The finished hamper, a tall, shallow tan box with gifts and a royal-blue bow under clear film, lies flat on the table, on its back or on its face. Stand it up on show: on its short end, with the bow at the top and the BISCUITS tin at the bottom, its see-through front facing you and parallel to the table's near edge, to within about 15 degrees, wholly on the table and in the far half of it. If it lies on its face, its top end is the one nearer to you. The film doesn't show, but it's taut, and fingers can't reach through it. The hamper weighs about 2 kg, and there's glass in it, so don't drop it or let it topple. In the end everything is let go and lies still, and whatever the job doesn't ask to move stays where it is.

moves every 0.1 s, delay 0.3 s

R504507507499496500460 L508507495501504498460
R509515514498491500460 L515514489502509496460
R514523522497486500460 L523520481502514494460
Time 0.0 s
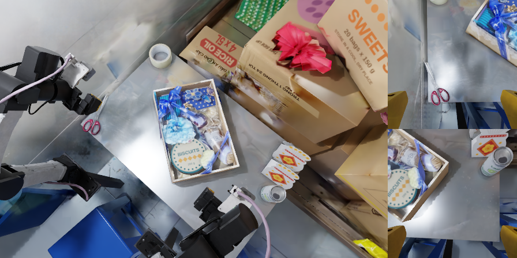C575 R523682244528589537579501439094 L421682328533588534576497435094

R515528527496482501460 L528520475503518492460
R510523523497483501460 L525515477503517493460
R509522524497482500476 L526516476502518493476
R510521527498480500494 L529517476503519492495
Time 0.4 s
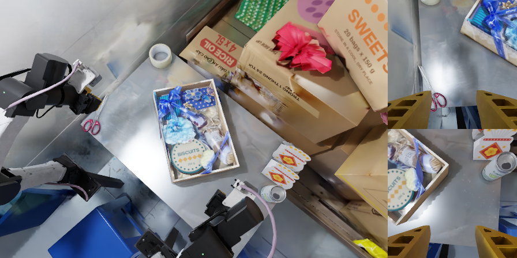C575 R528686248525590536583499445034 L425689326538587533571496430034

R508519525499482500500 L525515478502518493500
R508520527499481500500 L525515476502518492500
R509518529500479499500 L529516476503520491500
R507515526500481499500 L524514477502518492500
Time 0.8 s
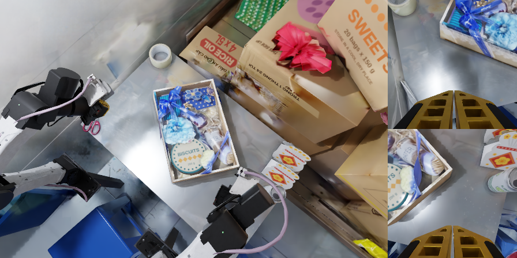C575 R533695255518592536591498459000 L433696320549583528558494418000

R510515528501480499500 L525515475502519492500
R512511531503479498500 L528515474503520490500
R511505529504482497500 L523512476502518492500
R511508530504480498500 L523514475501518492500
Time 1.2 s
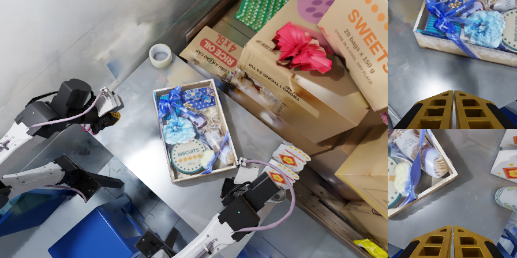C575 R536704260510594534597499474000 L441702314559578521543492410000

R512508532504478497500 L527514475503520490500
R511505529505481497500 L522512476502518492500
R510510530505479498500 L521514475502519492500
R512510533506477498500 L526516475503520489500
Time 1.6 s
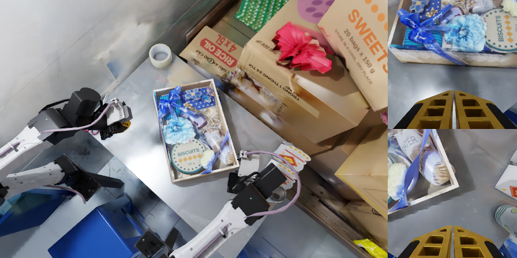C575 R541710267503594535600500491000 L449708309568572513526493404000

R510506528505480498500 L520515477501517492500
R508510528505478499500 L518519475500518493500
R509511529506475499500 L522519476502520490500
R512514533508473498500 L524523473503522488500
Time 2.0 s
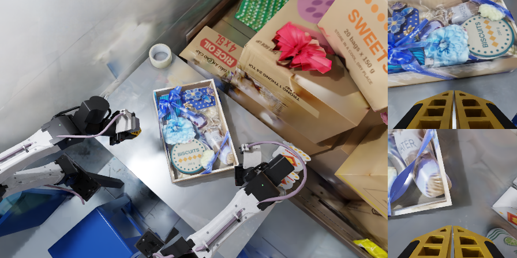C575 R546717274497593536600500510000 L456714303576565504509495401000

R509517530508473499500 L519525473502521489500
R505510523507478499500 L512518477501517492500
R504505521508480499500 L508513481501515493500
R504502519509482498500 L507510484502514492500
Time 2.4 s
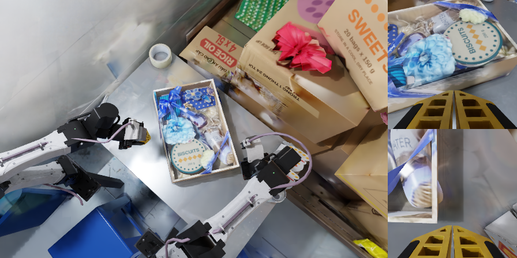C575 R551723281489593536595500531000 L464720299583556493492500400000

R504504518508484499500 L506511485502512493500
R503505515507486500500 L504511486501511494500
R502503512506489500500 L503507488501509496500
R502501510506490500500 L501506489501508496500
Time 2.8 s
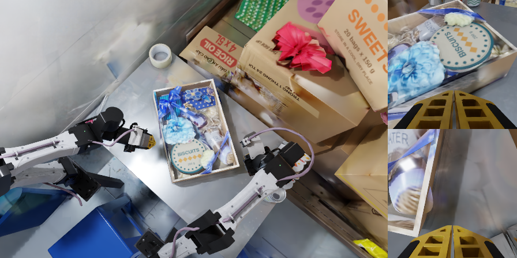C575 R553728285482591537588497548000 L467725296586549484480504402000

R502500510506491500500 L501505491502508495500
R503502510507491500500 L501507491501508495500
R502504510506491500500 L500508492501508495500
R501503509505492501500 L500506493501507496500
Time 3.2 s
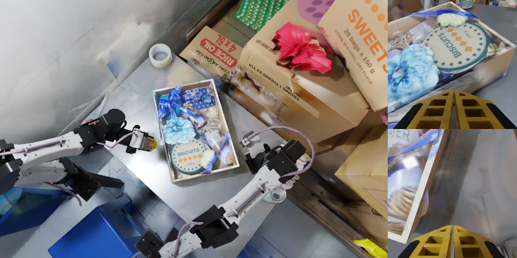C575 R554731287478590538582496557000 L468728294587545480475507404000

R501500508505494500500 L499504493500505497500
R501497507505496500500 L499501495500504498500
R500495505504498500500 L499500495500503499500
R500496505503499501500 L499500496
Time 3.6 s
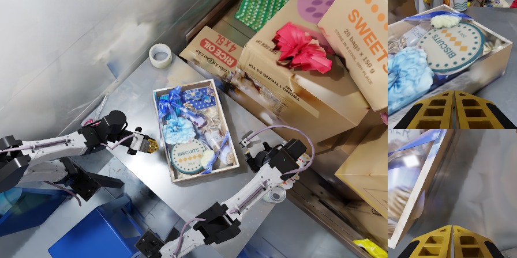C575 R555733289475589538578495563000 L469730293588542476470509405000

R500496505503499501500 L499500496
R501497505503499500500 L499500497
R500500502 L499500498
R500501501
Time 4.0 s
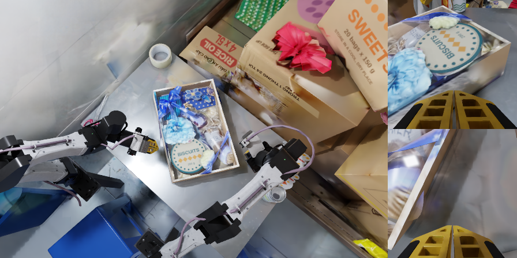C575 R555732290475588539576493564000 L469730292588541475469510406000

hold
hold
hold
hold
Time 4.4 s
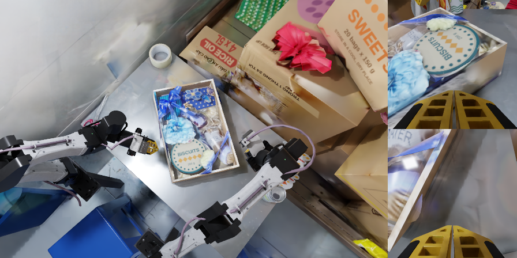C575 R555732291474588541576492565000 L469730291588540474467510406000

hold
R498507504500499500500 L500510500
R497515509500497500500 L500520500
R495526513499494501500 L500530500
R492534516499491501500 L500535500
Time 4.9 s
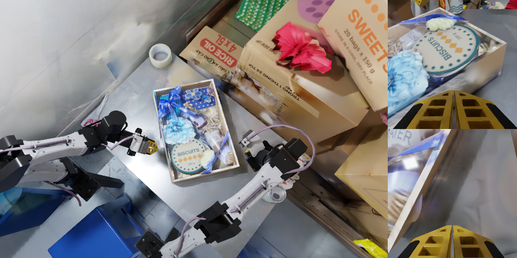C575 R555732291474588541576493565000 L469730291588540474467510406000

R487530516500488500500 L504532501
R485522515501487499500 L506528502
R483510510503489498500 L512517503
R482504506503492498500 L517509504
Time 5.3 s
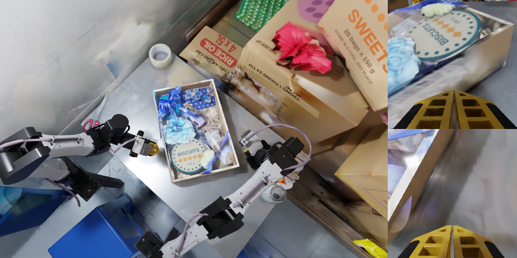C575 R554741293470588538573496568000 L469740291588540474467511406000

R475501502501494501500 L520498507501499499500
R473489503502495502500 L523488511503498496500
R474477508504496502500 L523483513505497494500
R473474509505496503500 L522484512505497495500
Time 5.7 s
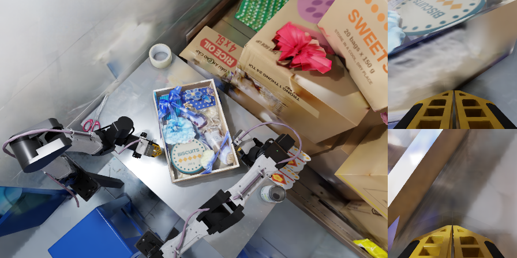C575 R549750295465587534566497575000 L470748292586542472466508406000

R468478509505496505500 L522485511505497495500
R463482509504496507500 L524482513505497494500
R461485503501496508500 L521483517506496495500
R459487497498496509500 L518484521506494495500
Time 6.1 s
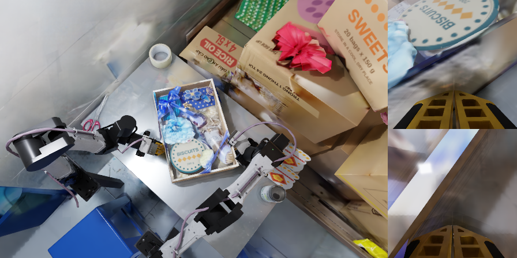C575 R546750295463586534564498577000 L473747293588541474467511406000

R453487491497495511500 L513483521506496495500
R447486487496495513500 L508483521505497495500
R442485484496494515500 L504483519505498495500
R439485484496494515500 L502483520506497494500
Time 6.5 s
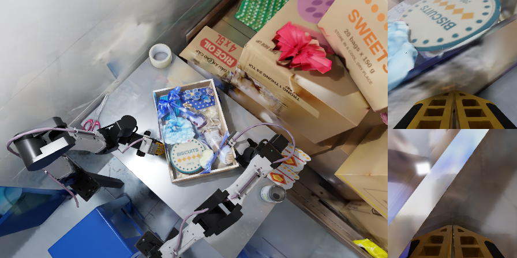C575 R545750295463586535564497576000 L474747293587540473467510406000

R435484484498494516500 L499484521507497494500
R433483484499494516500 L498484520507498494500
R430481484500494517500 L497484520507498494500
R428480484501495518500 L496484518508499494500
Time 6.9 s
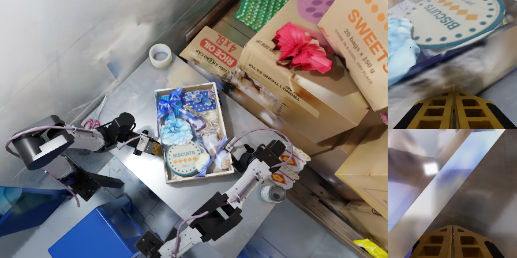C575 R540750288460586531565503576000 L470747293587538468463506407000

R426479484502496519500 L495484516507500494500
R426477484504497520500 L495484515507502494500
R426476485506498520500 L495484512506503493500
R426475486508498520500 L495484510506505493500
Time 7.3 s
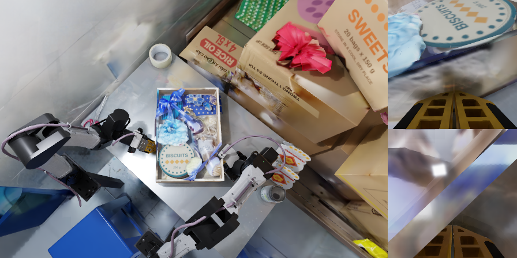C575 R532750280455585528564509576000 L464747295587536466463503407000

R426473487510500520500 L496484507505506492500
R427472489511501520500 L497484504505507492500
R428470489513502520500 L498484503504508491500
R428469490514503521500 L499483502504508491500
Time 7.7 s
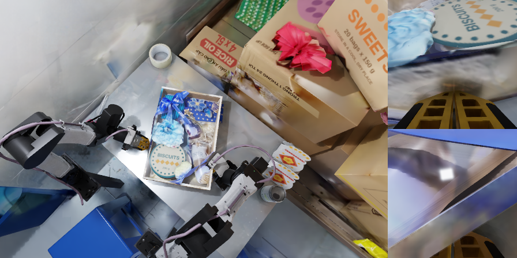C575 R521750272450582528563513576000 L458747297587535465463500407000

R428468490515503522500 L499483501504508490500
R429467492517504523500 L500483500503508490500
R430466493518505523500 L501483499502509490500
R433465495519506522500 L502483498502509490500
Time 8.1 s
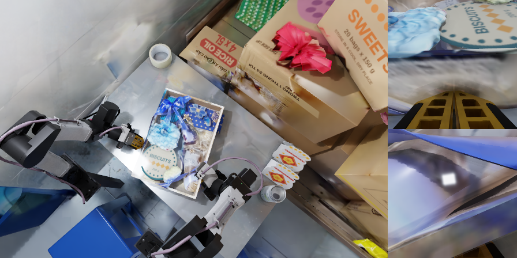C575 R510750264449580532564511576000 L453747298587533463462496408000

R442465501517505522500 L506483497502509489500
R446465504517504522500 L507483495502509489500
R449465506518503522500 L507484494500508490500
R449464506518503521500 L506484493499508490500
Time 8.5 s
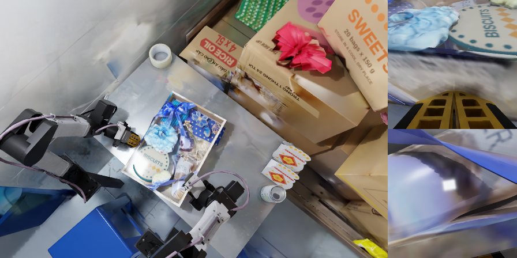C575 R499750257448577538566508575000 L449747300587533462462495408000

R452465508518502521500 L507484492498508490500
R455465510518502521500 L508484491498508491500
R457465511518501521500 L508484491498507491500
R458465511518500521500 L508485490497507491500
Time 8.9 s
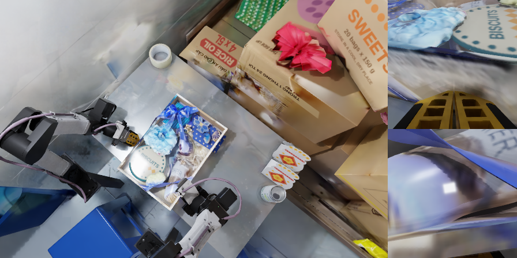C575 R493749253448575541568508573000 L448747301587532462461497408000

R458465512518500520500 L507485490496507491500
R459465512518500520500 L507485489496507491500
R459465511518500520500 L507485489496507491500
R462465513517500520500 L508485488496507492500
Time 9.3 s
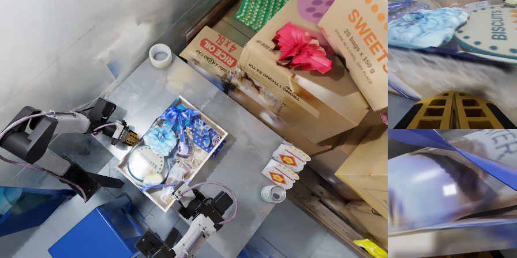C575 R490749251448574543570507571000 L448747301587532462460498408000

R465465515517499520500 L508485488496507492500
R467465516517499519500 L508485488496507492500
R468465517518499519500 L508485488495507492500
R469465517518500519500 L509485488495507491500
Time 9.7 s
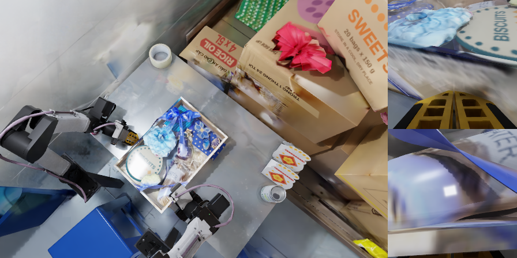C575 R487749250448573544570508571000 L447747302587532462460499408000

R469465517518500519500 L509484487495507491500
R469465517518499519500 L509484487495506491500
R469465517518499519500 L509484487495506491500
R469465517518499519500 L508484486495507492500
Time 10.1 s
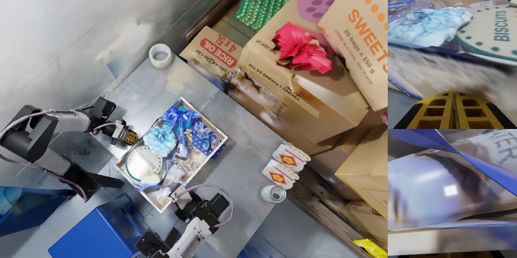C575 R487749249448573543570508571000 L447747302586533462460499408000

R470465517518499518500 L507485485494507492500
R470466517518499518500 L508484486495507492500
R470466517518499518500 L508484486495507491500
R470465517518499519500 L508484486495507491500
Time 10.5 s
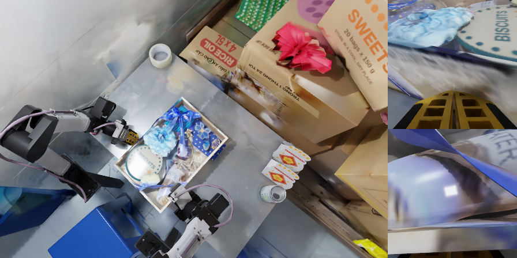C575 R487748250447573543570508571000 L448747302587533462460499408000

R476468515517500516500 L507487489496506492500
R483471513516500513500 L506489492497504494500
R490475508515501510500 L504492497499503495500
R497480504513501507500 L501495501500501497500
R503485501511502504500 L500496506502500497500
R508490498508502500500 L498498511502499498500
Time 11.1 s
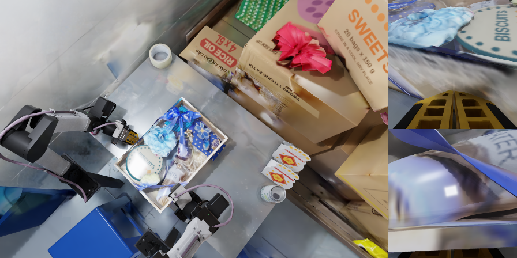C575 R487748249447573544570508571000 L447747302587533462460499408000

R516493504508507499500 L501498517502498498500
R523496510507512497500 L506497525503496498500
R527497518508515498500 L513495531502496498500
R526498521507518501500 L516494533500496498500
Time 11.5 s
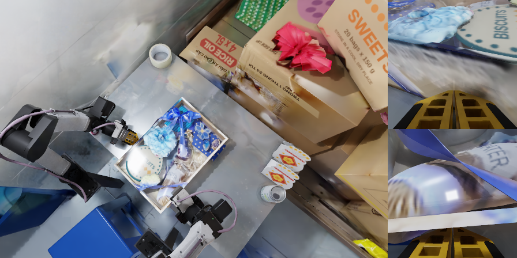C575 R488746248445568550572507569000 L447748303587533463460499408000

R524499523508519505500 L519495533498496499500
R521501523507519510500 L521495532498496499500
R518503522507518514500 L524496531497496499500
R518504523508517516500 L525496531496496499500
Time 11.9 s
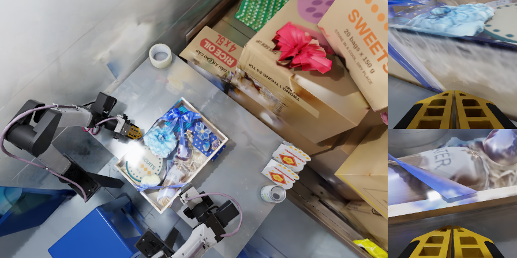C575 R499745256459565564580491560000 L449748310588532466463503407000

R507503513505512515500 L519497520495497500500
R505504513504510517500 L520497520495497500500
R511503519508509515500 L524497523496497499500
R509503516506508514500 L522497521496498499500
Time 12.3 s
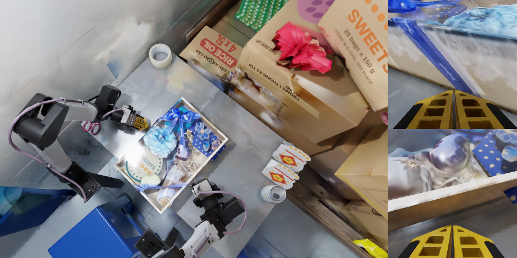C575 R509746266470554578588485545000 L455748319591530470468504405000

R508503517506506517500 L523498521495498500500
R513500523508504515500 L525497523496498499500
R511501520506503514500 L524496522497498499500
R511498522506501514500 L523497520496498499500
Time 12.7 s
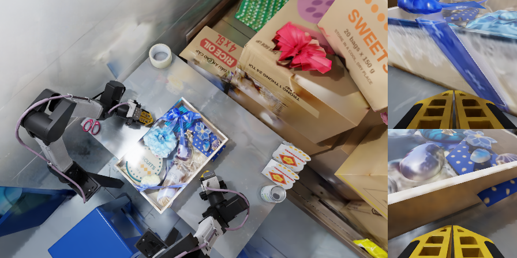C575 R515747273473543586593487535000 L460748325592528471470502405000

R511495523507500511500 L523497519496498499500
R510496523506499511500 L523497518497498499500
R506497518504499511500 L520497515497499499500
R504496516503498509500 L518497514
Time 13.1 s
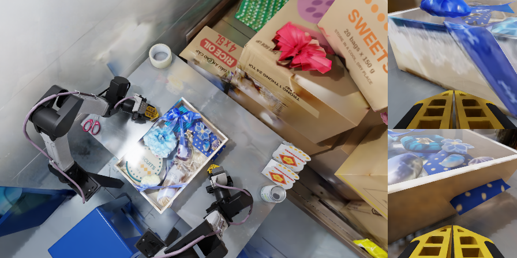C575 R521749280473533591595491531000 L466748331593525472471500404000

R503496513502498507500 L516497512
R502496512502498505500 L515496511
R502496511502499504500 L515496510500499499500
R501497510502499504500 L515497510
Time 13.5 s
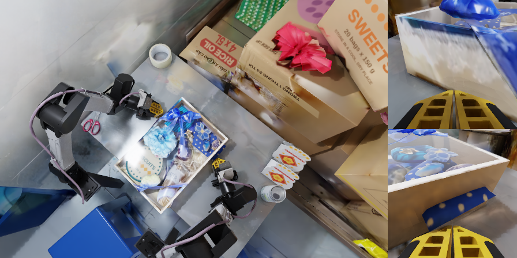C575 R525749286471525592595496531000 L470748334593523472472498404000

R501497510501499504500 L514498509
R501497510501499504500 L514498509
R501496508 L512496509
R499497506 L511496507
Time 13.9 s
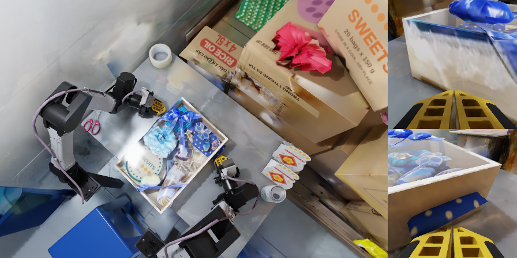C575 R527749288469522593595498532000 L472748336593522472472497404000

R498497504 L509497506
R498497504 L509497505
R498497504 L509497505
R497497503 L509497505
